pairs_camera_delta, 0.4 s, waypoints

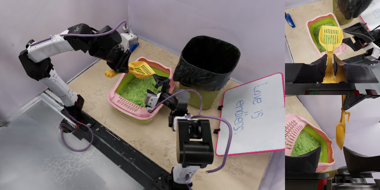R 40 -51 958, -77 -53 35, 30 -79 -54, 78. L -74 -115 897, 61 11 79, 59 60 -54, 24. Camera 938, 0 -63 -78

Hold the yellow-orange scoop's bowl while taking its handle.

R: position x=-24 y=-28 z=-3 rotation rx=+1.9 ry=-0.8 rz=+0.6 | L: position x=-8 y=+3 z=+10 rotation rx=-0.2 ry=-3.8 rz=-0.6 grip=-23
